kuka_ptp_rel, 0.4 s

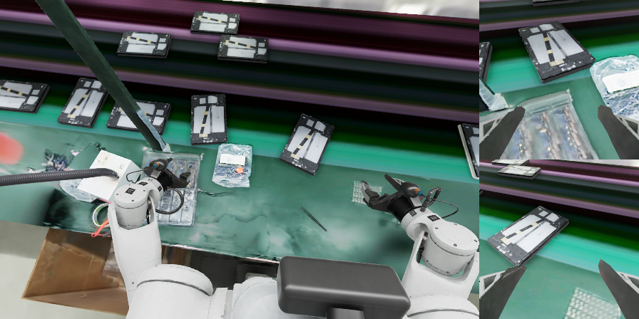R joints -119 -80 124 -134 -4 47 50, 360 -296 194, 79 22 -58, 27 -96 0, 82. L joints 114 -77 -122 -115 4 39 -49, 381 343 115, 75 -21 -62, -26 -97 1, 82. Camera 88 104 900, 39 3 -92, 10 -99 0

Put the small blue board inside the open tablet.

L: PTP_REL {A1 18.93, A2 7.09, A3 -4.33, A4 2.83, A5 -20.47, A6 -10.97, A7 12.61}
